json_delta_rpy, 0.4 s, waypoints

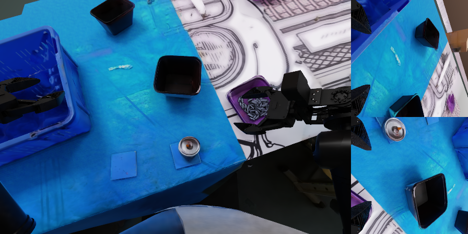R 351 -124 138, 25 64 -73, 95 -31 6, 92. L 375 449 238, 74 -29 -61, -38 -92 -3, 92. Camera 145 40 649, 32 7 -94, 5 -100 -6

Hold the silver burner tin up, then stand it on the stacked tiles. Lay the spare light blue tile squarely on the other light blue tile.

{"right": {"position": {"x": -107.1, "y": 112.1, "z": -36.1}, "rotation": {"roll": 2.6, "pitch": 2.9, "yaw": 18.2}}}
